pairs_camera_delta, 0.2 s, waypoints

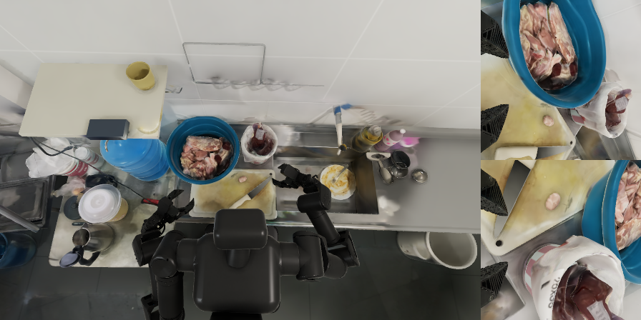R 186 71 1245, -49 -13 86, 49 -86 15, 61. L -250 168 1139, 44 -42 79, 80 58 -15, 60. Camera 1626, -1 -30 -96

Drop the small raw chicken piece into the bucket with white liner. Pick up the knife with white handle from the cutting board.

R: position x=-36 y=+1 z=+17 rotation rx=-1.7 ry=+0.8 rz=-12.2 grip=-1 | L: position x=+38 y=+54 z=+19 rotation rx=-3.5 ry=-0.1 rz=+4.8 grip=-1
